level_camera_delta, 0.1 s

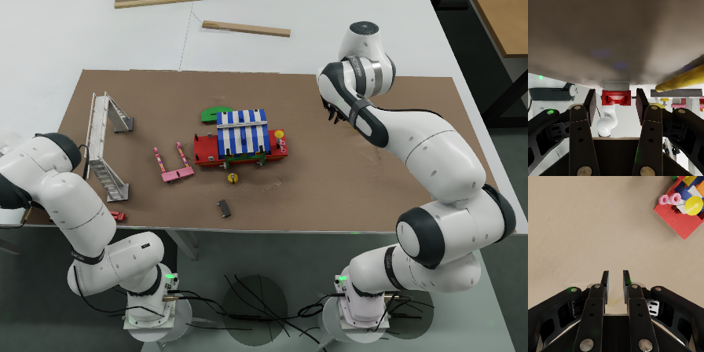R 249 847 656, 0 100 -1, -73 1 68, 20. L -642 1108 421, 87 48 -14, 16 1 99, 47. Camera 1126, 2 89 46, 100 -2 0

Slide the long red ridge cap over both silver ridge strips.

R500500500500500500499 L502496500502500500500
